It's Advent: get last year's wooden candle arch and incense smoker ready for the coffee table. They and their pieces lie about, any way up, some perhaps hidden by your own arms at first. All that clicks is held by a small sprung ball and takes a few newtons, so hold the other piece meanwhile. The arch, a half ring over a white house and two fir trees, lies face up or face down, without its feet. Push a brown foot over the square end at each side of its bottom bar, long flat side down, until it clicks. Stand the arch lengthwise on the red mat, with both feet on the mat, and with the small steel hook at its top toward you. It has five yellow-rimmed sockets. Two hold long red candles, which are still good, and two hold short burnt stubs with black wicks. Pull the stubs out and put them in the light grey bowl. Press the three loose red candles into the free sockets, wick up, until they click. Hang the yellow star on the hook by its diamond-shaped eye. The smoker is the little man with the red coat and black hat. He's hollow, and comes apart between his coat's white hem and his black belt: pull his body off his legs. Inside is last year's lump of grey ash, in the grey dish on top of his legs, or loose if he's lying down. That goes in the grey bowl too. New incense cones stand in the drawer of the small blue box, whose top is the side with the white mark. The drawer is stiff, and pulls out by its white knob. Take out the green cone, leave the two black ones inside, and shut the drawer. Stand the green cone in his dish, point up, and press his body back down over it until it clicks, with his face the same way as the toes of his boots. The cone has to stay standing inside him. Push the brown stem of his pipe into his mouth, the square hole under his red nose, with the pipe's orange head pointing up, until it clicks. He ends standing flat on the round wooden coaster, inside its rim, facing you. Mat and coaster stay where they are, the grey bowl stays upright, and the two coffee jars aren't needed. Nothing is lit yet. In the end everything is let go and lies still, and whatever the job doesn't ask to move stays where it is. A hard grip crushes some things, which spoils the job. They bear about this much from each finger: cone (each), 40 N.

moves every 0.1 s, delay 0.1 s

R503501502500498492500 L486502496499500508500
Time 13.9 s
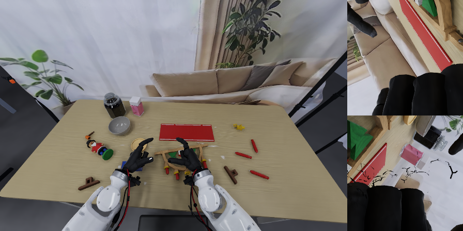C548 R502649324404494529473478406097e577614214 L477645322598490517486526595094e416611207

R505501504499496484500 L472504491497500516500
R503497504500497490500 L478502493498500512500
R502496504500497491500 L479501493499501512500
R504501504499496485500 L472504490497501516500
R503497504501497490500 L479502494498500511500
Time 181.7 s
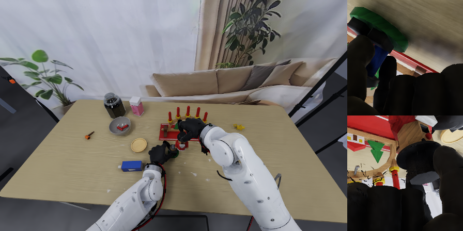C548 R513625334429571498502500400028e580614232 L497667339582542539457500590021e431618230

R527515485499500499490
R523520480
R519521480
R508523478498500499490 L488496494
R498525475 L476494489
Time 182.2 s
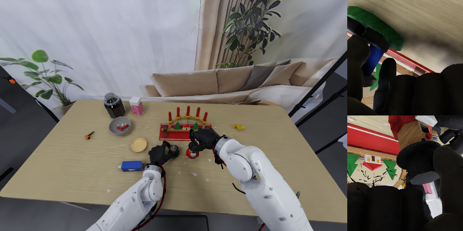C548 R525634325430571498501499400028e587611219 L496666338582541539458500591026e430618229

R495518481 L479497491
R485514485 L489495495500504502500
R474513487 L493492497500507503500
R470514485 L492491499501507504500
R480521489498500501490 L499487501501511505500
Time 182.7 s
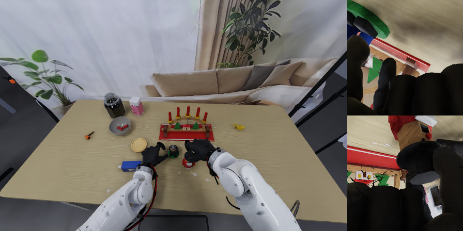C548 R518641318431572498501499400028e585610213 L489664335583544534463499593026e421615227

R489530493 L503484504501515508500
R496523496e501500500 L503481507502517509500
R499510497e504499502 L505481507501517508500
L505481507501517509500
L505480507502517509500
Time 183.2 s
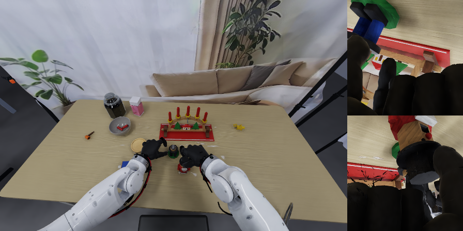C548 R514649316430571497501497400028e583611212 L491658336582556510490496599026e410610234

L504481508502517509507
L504482508501517509507
L504481508501517509507
L504481508501517508505
L502488506501510505500
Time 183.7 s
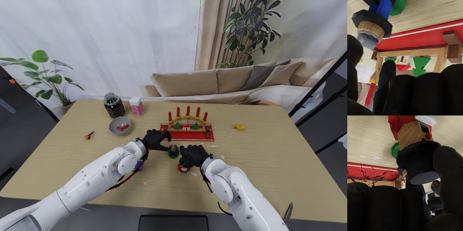C548 R514649316430571497501497400028e583611212 L493649339572568486522497597034e404604246

L501491506501508505500
L502493502500510506500
L501489506501510505500
L500493505501506503500
L501500503501503502500
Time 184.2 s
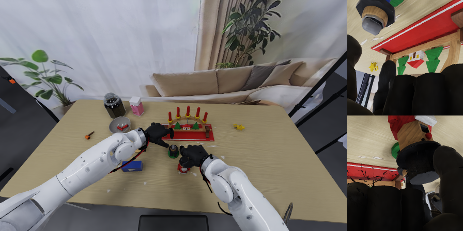C548 R514649316430571497501497400028e583611212 L495644341562575475539498592035e404600254

L504505499500504502500
L505506499500504502500
L505505500500504502500
L503503500500503501500
hold
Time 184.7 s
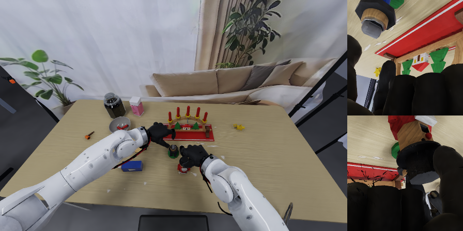C548 R514649316430571497501497400028e583611212 L497646340558576471545500589035e405600256

hold
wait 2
R499499499500500500519 L502505499500493500500
R499499499500500500519 L504510498500486500500
R499499499500500500514 L508512493500484500500
R499497500 L508511493500484499500
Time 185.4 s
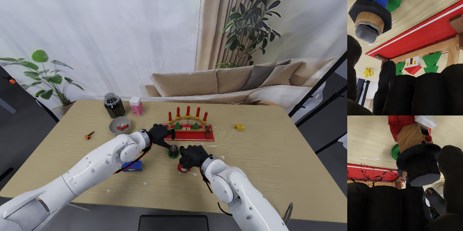C548 R514649316430572497501497400036e583611212 L497649341560577480532500595035e406602254

R499482502 L507510493499486499500
R500467503 L505510494499488499500
R512469512502501499500 L505508495500489499500
R523480518502502497500 L505508494500489500500
R530492521501503496500 L505507495499492500500
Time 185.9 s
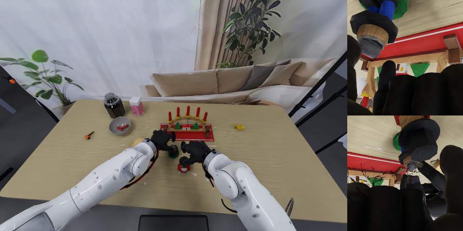C548 R518640319432573497500496400037e585611214 L499654339564577497506499600035e411608247

R530498522501503496500 L505505496499494499500
R531503522500503496500 L503504498500494499500
R520501515500502497500 L502503497500497500500
R520500515500502497500 L501503498500499500463
R525502518500503496500 L500502499500499500463
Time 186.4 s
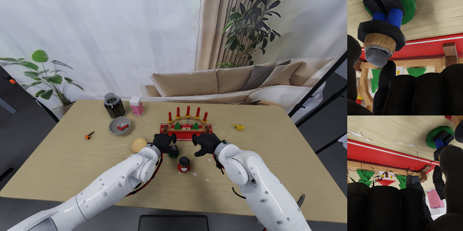C548 R530641327436577500496496400037e588610219 L501656338564577501499499600028e413610245

R532503522501503496500 L500502499499499500485
R520501514 L499502499499499500485
R520501514500502497500 L499502499499499500485
R525501518500503496500 L500502499
R531502522500503496500 L500502499
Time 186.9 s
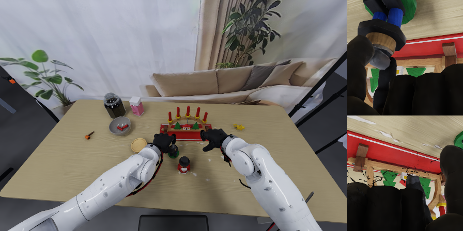C548 R543643336442581502491496400037e591609224 L501656338564576502498499600020e414610245

R519501514 L500502499
R520501514500502497500 L500502499
R525502518500503496500 L500502499
R531502522501503496500 L500502499
R520501514 L500502499
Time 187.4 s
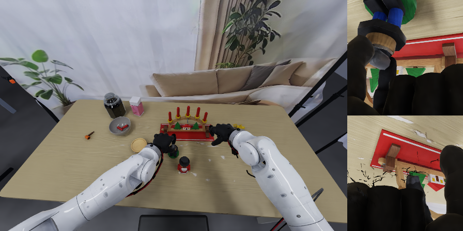C548 R554645343446584504487496401037e593608229 L501656338564576502498499600020e414610245

R520501514500502497500 L500495499
R525502518500503496500 L500489499
R530502521500503496500 L500483500
R519501514e506494511 L500485502
R519500515500502497496 L499483504
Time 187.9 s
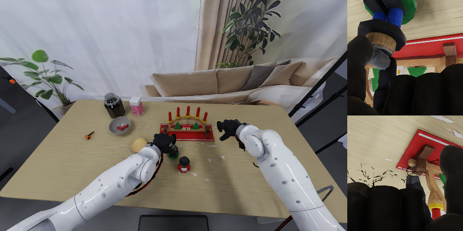C548 R566646351451587505483496402037e595606235 L501653337564577500498502600020e413610245

R524502518500502496500 L499481504
R530503521500503496500 L500477504
R519501514501502498500 L500483504
R518501514501501498500 L500490504
R524502518500502496500 L499495503
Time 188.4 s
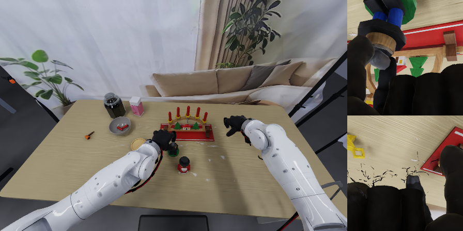C548 R578648358457590507479497402037e596603242 L501648337564577500498501600020e411609246

R531503521500503495500 L499495503
R518501514 L499495503
R519501513500502498500 L500496503
R524502518500502497500 L500498502
R529502522500503496500
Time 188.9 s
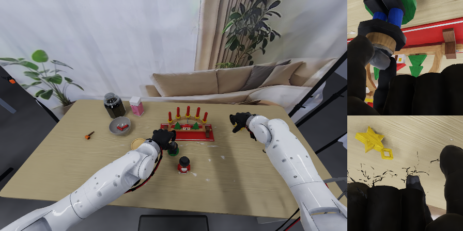C548 R590650366463593508475498403037e596601249 L501647338564577501498501600020e411609246

R517501514
R516501514500502498500
R520503516500502497500
R521502517500502497500
R516501514
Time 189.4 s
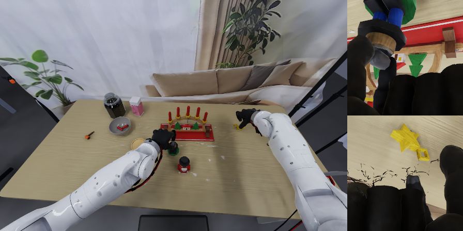C548 R602652374469595509471499404037e596598257 L501646338564577501498500600020e411609246

R510500509500501499500
R507504506
R503507506
R503507505
R502505504501500499500
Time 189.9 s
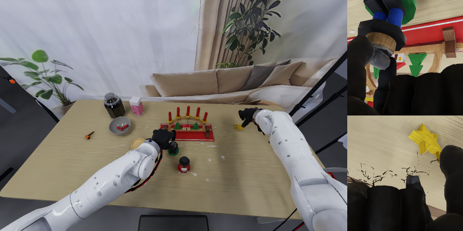C548 R607654378471595509469499405037e594595263 L501646338564577501498500600020e411609246

R502505504
R501505504
R502504504
R501503504
R499502503
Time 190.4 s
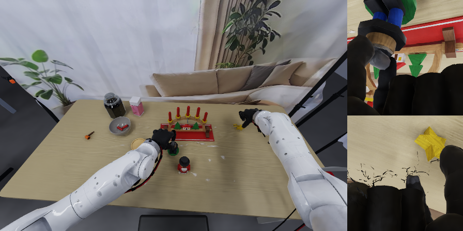C548 R610657379472596509469500405037e593594265 L501646338564577501498500600020e411609246

R498500502
R498499502
R498498502
R497498502
R498499501
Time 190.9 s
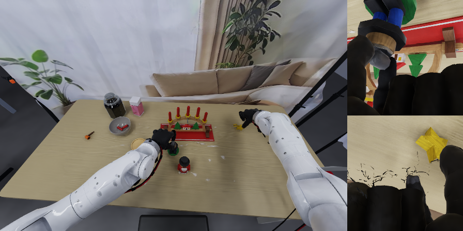C548 R610658379472596509469500405037e593594266 L501646338564577501498500600020e411609246

R499499501
hold
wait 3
L500507500
L500514500
L500513498
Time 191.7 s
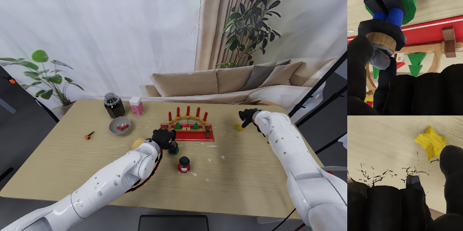C548 R609657379472595510469501405037e593594266 L501647338564576502497499600020e412609246

L501513497
L501512498
L501513497
L501510497
L501508497
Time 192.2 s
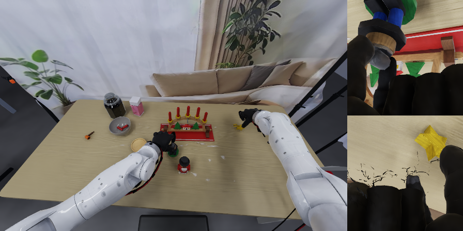C548 R609657379472595510469501405037e593594266 L501653339564577502497500600020e413610245

L501509498
L501509498
L501506497499500500521
L501503497499500500521
L501502497500500500513
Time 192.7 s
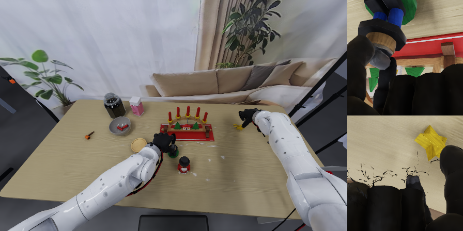C548 R609657379472595510469501405037e593594266 L501655339564577502497500600030e414610245

L500502498
L500503497
L501502497
L500502498
hold
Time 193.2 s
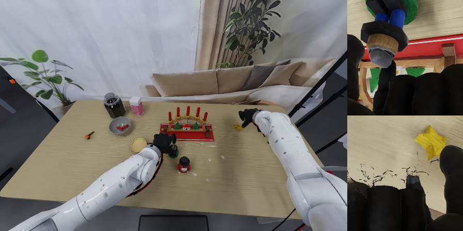C548 R609657379472595510469501405037e593594266 L501656338564576502497500600032e414610245

hold
L500498500
L500496500
L500496500
L499498501
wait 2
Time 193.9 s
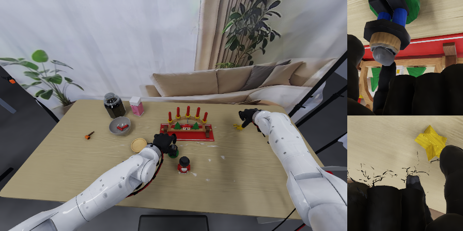C548 R609657379472595510469501405037e592594267 L501655338564576502497500600032e414610245

R500512500 L499499502501500500500
R500523499 L498499503503500500500
R499527497499500499500 L498499504504500500500
R500524498 L498501502504500500500
R500516499 L499502501502500500466
R501510499 L500502499500500500466
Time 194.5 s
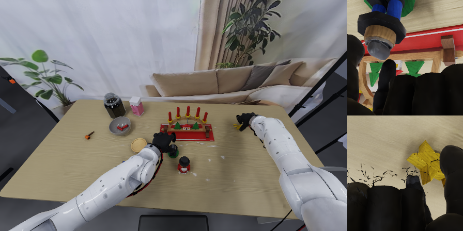C548 R609667379472596510470501405037e589594270 L501654339565576506497494600024e414610244

R501505500501500500465 L500501499500500500489
R501503500501500500465 L500501499500500500489
R501502499500500499495 L500501499500500500489
R500502498499500499495
R500502498499500500495
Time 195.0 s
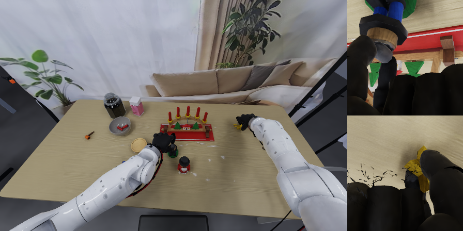C548 R609669380473596511470502405011e588593270 L500654339565576506497494600017e413610244

R500503499
R500492497 L500496500
R499482495 L500491500
R500476497 L500487501
R499478499 L500487502
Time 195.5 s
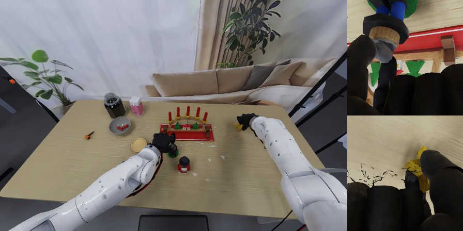C548 R609665378472596509470500405011e590595267 L501653338564576505497495600017e413610244

R499482499 L500489503
R500489499 L499493503
R500491500 L499495503
R500491499 L499497502
R500490499 L499497502
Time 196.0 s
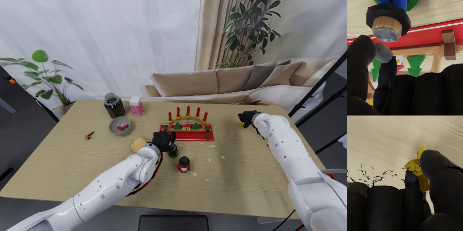C548 R608659377472596510470501405011e593595263 L501650338565576506497495600017e412610244

R501491499 L499497502
R500491499 L499497502
R500490500 L500498502
R500492500
R501496500
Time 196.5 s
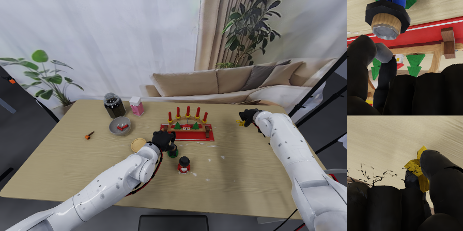C548 R608654377472596510470501405011e595596261 L501650339565576506497494600017e412609245

hold
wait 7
R497499497500502505495 L486500507499498501490
R494498495500503510495 L473501514499497503490
R494497494500502512495 L466500518499496504490
R496498496500501508495 L478500511499498503490
